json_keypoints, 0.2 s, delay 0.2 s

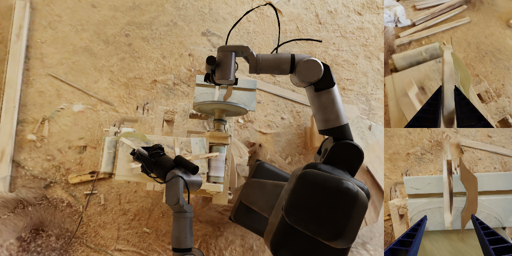R 463 -354 45, 6 -16 -99, -93 -36 0, 75. L 618 70 93, 80 -7 -60, -3 -100 9, 21. Camera 397 48 1172, 7 -15 -99, -89 -46 0
{"right": {"points": [456.0, -335.0, 163.1, 507.3, -337.5, 44.7, 418.4, -371.5, 45.2]}, "left": {"points": [522.5, 78.3, 165.0, 617.5, 49.3, 94.7, 618.6, 90.0, 91.2]}}

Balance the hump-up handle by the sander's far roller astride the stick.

{"right": {"points": [456.1, -335.1, 163.1, 507.4, -337.5, 44.7, 418.3, -371.5, 45.2]}, "left": {"points": [461.1, 124.0, 174.0, 532.5, 59.2, 101.9, 543.9, 75.6, 101.2]}}
